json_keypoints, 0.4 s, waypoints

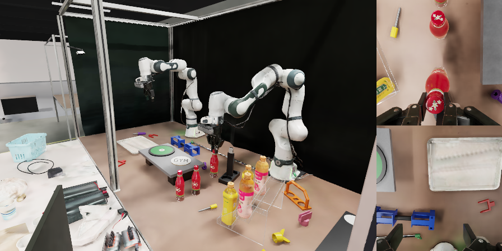R 502 -445 448, -15 -4 -99, 4 -100 3, 87. L 467 347 250, 0 0 -100, 0 -100 0, 27. Camera 1284 1222 755, -56 -78 -28, -82 58 0
{"right": {"points": [519.8, -440.8, 566.8, 499.2, -391.8, 446.5, 504.0, -499.0, 450.0]}, "left": {"points": [466.7, 347.7, 369.9, 466.5, 323.8, 250.0, 466.7, 371.1, 249.9]}}

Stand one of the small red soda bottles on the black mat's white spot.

{"left": {"points": [451.6, 373.7, 503.7, 451.6, 363.3, 383.7, 451.7, 383.3, 383.6]}}
